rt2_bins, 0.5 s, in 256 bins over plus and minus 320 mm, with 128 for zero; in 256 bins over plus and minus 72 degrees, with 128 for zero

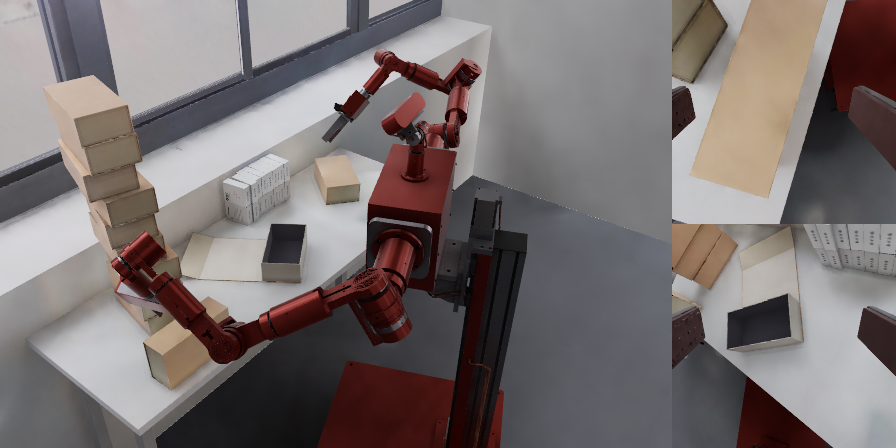R 387 -428 333, 55 45 -70, 12 -88 -47, 94. L 564 321 189, -4 -49 -87, -100 10 0, 94. Base. Head -12 41. Camera -122 1393 1293, 21 -80 -56, -97 -26 0

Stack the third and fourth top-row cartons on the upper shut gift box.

0 157 104 115 102 136 98 0 128 128 128 128 128 128 0 128 128 128 128 128
